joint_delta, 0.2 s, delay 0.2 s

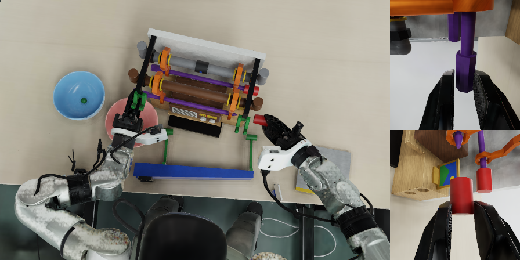R joints -41 -90 50 -16 14 -15 5, 325 -134 152, 68 64 -36, 51 -5 86, 21. L joints -47 74 -68 -39 4 60 29, 353 161 152, 99 -10 -3, -3 1 -100, 17. Camera 77 -5 940, 26 3 -97, 13 -99 0

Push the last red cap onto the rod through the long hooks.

R500500500500500500500488 L480459478484517558490485
